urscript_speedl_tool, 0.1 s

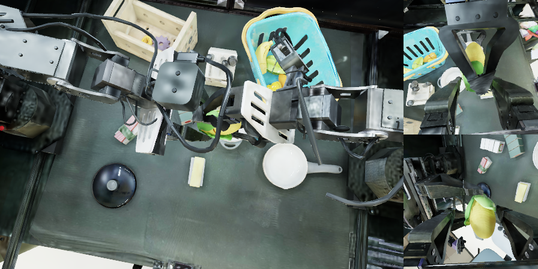R 18 407 99, -75 65 13, 64 76 -12, 67. L 7 418 103, 76 64 -14, -18 0 -98, 42. Camera 699, 0 98 20, 100 0 0

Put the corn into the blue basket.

speedl(in_tool([0.004, 0.001, -0.004, 0.00, 0.00, 0.00]), a=5) # right
rq_move(1) # right
speedl(in_tool([0.000, 0.000, 0.000, 0.00, 0.00, 0.00]), a=5) # left
rq_move(106) # left
